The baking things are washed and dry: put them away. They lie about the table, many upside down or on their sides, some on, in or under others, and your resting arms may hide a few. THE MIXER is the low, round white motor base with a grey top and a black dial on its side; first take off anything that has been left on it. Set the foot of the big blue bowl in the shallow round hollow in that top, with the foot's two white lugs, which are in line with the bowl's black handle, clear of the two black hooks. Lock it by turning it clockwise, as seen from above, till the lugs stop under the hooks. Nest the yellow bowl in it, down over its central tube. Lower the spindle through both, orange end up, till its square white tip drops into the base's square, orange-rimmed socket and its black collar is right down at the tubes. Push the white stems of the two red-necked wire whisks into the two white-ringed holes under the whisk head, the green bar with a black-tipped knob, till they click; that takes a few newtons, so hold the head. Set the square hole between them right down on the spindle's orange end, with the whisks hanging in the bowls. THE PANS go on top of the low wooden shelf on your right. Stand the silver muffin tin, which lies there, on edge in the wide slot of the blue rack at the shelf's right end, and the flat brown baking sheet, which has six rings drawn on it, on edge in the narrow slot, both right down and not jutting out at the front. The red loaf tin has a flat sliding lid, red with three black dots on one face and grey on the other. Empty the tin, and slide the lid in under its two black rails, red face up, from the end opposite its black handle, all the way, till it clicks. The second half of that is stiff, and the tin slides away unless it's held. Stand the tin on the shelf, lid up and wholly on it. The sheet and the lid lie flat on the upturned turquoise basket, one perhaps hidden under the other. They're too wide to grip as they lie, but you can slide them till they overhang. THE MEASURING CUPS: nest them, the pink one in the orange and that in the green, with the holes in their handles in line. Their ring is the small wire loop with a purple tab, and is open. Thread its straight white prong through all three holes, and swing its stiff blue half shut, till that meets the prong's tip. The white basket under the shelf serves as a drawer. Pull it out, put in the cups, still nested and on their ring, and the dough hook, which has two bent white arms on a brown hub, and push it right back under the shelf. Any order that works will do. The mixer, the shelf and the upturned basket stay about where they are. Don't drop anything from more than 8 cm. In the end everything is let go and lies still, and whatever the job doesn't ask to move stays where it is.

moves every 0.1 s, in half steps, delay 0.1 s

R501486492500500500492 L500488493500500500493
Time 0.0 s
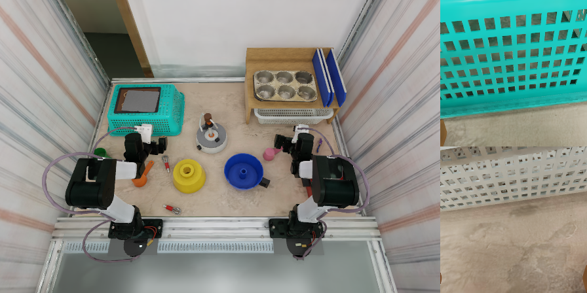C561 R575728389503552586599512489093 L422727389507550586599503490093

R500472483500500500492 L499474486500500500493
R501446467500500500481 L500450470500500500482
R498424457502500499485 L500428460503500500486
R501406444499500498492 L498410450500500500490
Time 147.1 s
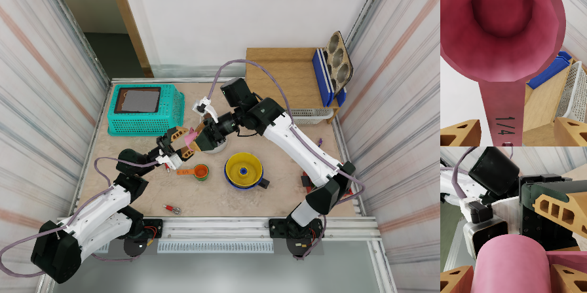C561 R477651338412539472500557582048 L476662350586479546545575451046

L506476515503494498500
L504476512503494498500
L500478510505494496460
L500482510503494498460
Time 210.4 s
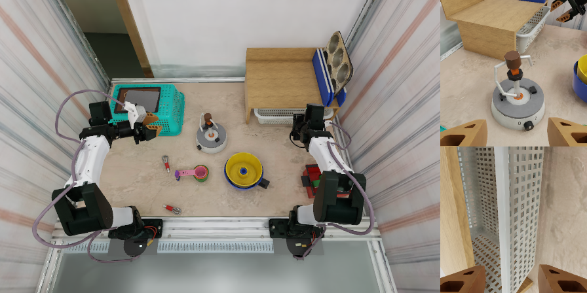C561 R576708394499570572498572430033 L443678374586529541543500410038

R502506553513500498500
R501492552516500498500
R499486550518500497500
R499486550515500497500
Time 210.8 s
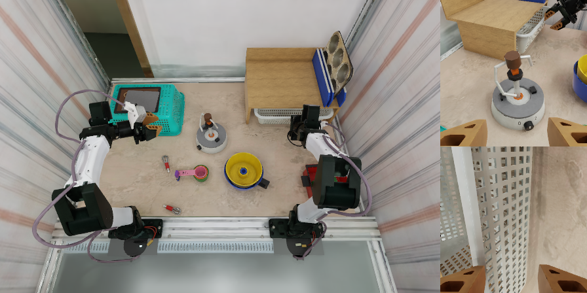C561 R577716399499571570498570429033 L443678374586529541543500410038

R497484544515498497500
R497484540513500498500
R498480541515500497500
R497476547518500497500
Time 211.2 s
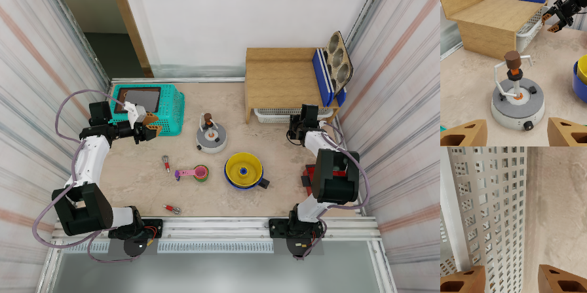C561 R577719400499572569497569428033 L443678374586529541543499410038

R498474551518498497500
R499470556519498496500
R499462556522498496500
R497456554524500495500
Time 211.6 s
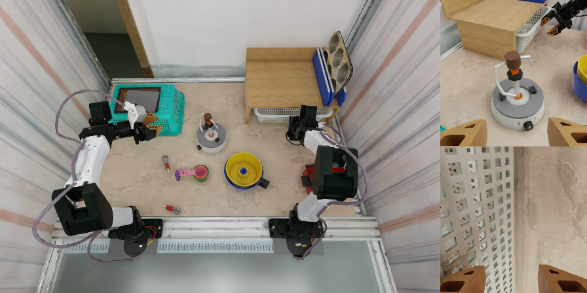C561 R577722400499574567497567426033 L443678374586529541543499410038

R497452554526500496500
R497452554526500496468
R497452554526498496468
R499458543521500495487
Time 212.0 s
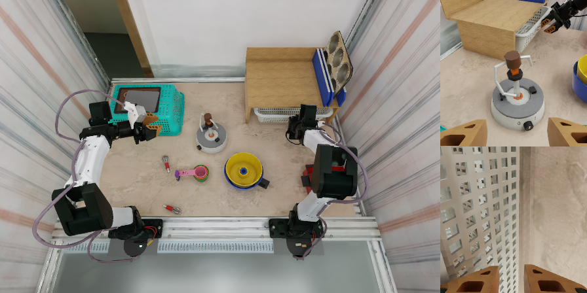C561 R576721403499572569497569428007 L443678374586529541543499410038

R500468527515500497500
R500468527515500497500
R500468527515500497500
R500468527515500497500
R500468527515500497500
R500468527515500497500
R500468527515500497500
R500468527515500497500
R500468527515500497500
R500468527515500497500
R500468527515500497500
R499468516515500497500
R500466503515500497500
R500462493515500497500
R500458483515500497500
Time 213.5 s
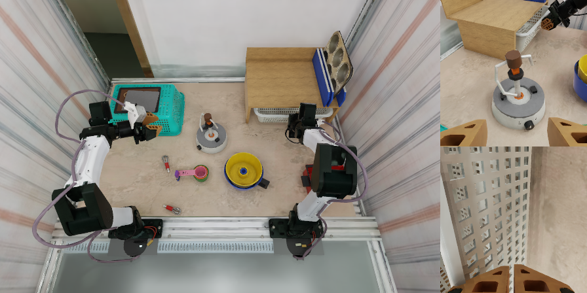C561 R576721404499571570498570429000 L443678374586530541543499410038

R500458483515500497500
R499460481509500499514
R499468478503500498511
R499466478502500499530
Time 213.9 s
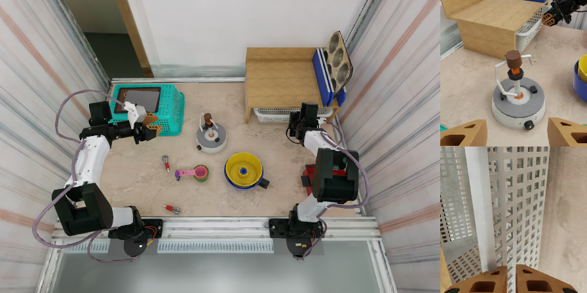C561 R576717403500569573498573431013 L443678374586530541543499410038

R499448486506500498520
R499452491509500499512
R500452500510498497500
R499464498509498499500
